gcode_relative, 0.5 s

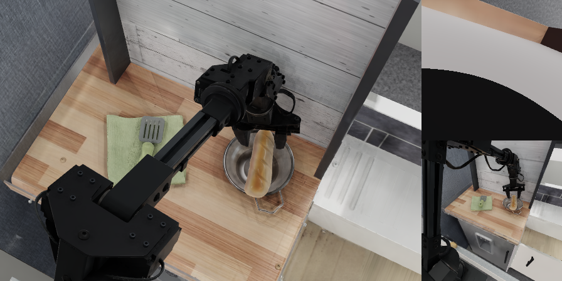R 393 -56 55, 0 -17 -98, 31 -94 17, 40. Camera 89 -133 761, 35 18 -92, 46 -89 0

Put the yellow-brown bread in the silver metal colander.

G91 G1 X-3.6 Y4.1 Z51.5 A0.3 B-1.0 C0.2 S56.0
